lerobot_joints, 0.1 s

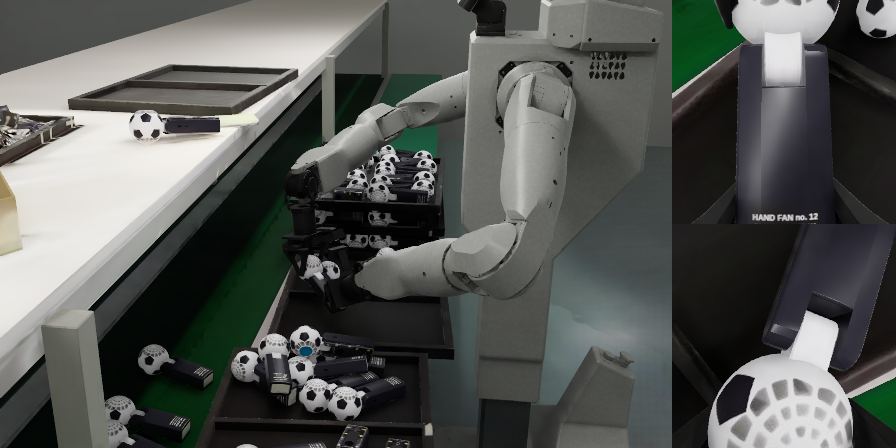R joints -65 -25 88 92 15 -3 78, 501 68 126, -11 13 -99, 44 89 7, 65. L joints 18 68 -63 -118 50 12 -3, 426 151 88, 52 -62 -58, -76 -65 1, 44. Camera 195 1792 880, 13 -93 -34, -99 -14 0
{"right_j1.pos": -64.7, "right_j2.pos": -25.4, "right_j3.pos": 87.8, "right_j4.pos": 92.1, "right_j5.pos": 14.9, "right_j6.pos": -2.5, "right_j7.pos": 77.7, "right_grip.pos": 72, "left_j1.pos": 18.3, "left_j2.pos": 68.4, "left_j3.pos": -63.1, "left_j4.pos": -118.2, "left_j5.pos": 50.3, "left_j6.pos": 11.7, "left_j7.pos": -2.9, "left_grip.pos": 49}

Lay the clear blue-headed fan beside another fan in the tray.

{"right_j1.pos": -64.7, "right_j2.pos": -25.4, "right_j3.pos": 87.7, "right_j4.pos": 92.1, "right_j5.pos": 14.8, "right_j6.pos": -2.6, "right_j7.pos": 77.7, "right_grip.pos": 28, "left_j1.pos": 18.4, "left_j2.pos": 68.4, "left_j3.pos": -63.1, "left_j4.pos": -118.2, "left_j5.pos": 50.3, "left_j6.pos": 11.8, "left_j7.pos": -2.9, "left_grip.pos": 83}
